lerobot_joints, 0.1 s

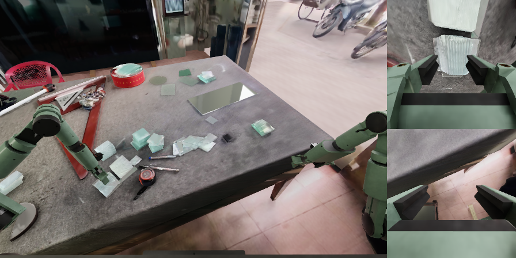R joints 115 -72 -64 -118 25 134 6, 496 -458 83, 26 0 -97, -2 -100 0, 75. L joints 57 66 -69 -108 -58 115 -23, 467 390 37, -9 -13 -99, -54 -83 16, 51. Torso joints 551. Base. Camera 106 0 679, 71 0 -70, 0 -100 0
{"right_j1.pos": 115.4, "right_j2.pos": -72.0, "right_j3.pos": -64.4, "right_j4.pos": -118.4, "right_j5.pos": 25.3, "right_j6.pos": 134.0, "right_j7.pos": 6.2, "right_grip.pos": 100, "left_j1.pos": 57.4, "left_j2.pos": 66.2, "left_j3.pos": -68.7, "left_j4.pos": -107.9, "left_j5.pos": -57.7, "left_j6.pos": 115.4, "left_j7.pos": -23.2, "left_grip.pos": 67, "t1.pos": 551.0, "forward.pos": 0.0, "left.pos": 0.0, "turn_left.pos": 0.0}

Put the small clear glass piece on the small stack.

{"right_j1.pos": 115.4, "right_j2.pos": -72.0, "right_j3.pos": -64.4, "right_j4.pos": -118.4, "right_j5.pos": 25.3, "right_j6.pos": 134.0, "right_j7.pos": 6.2, "right_grip.pos": 100, "left_j1.pos": 57.4, "left_j2.pos": 66.2, "left_j3.pos": -68.7, "left_j4.pos": -107.9, "left_j5.pos": -57.7, "left_j6.pos": 115.4, "left_j7.pos": -23.2, "left_grip.pos": 53, "t1.pos": 551.0, "forward.pos": 0.0, "left.pos": 0.0, "turn_left.pos": 0.0}
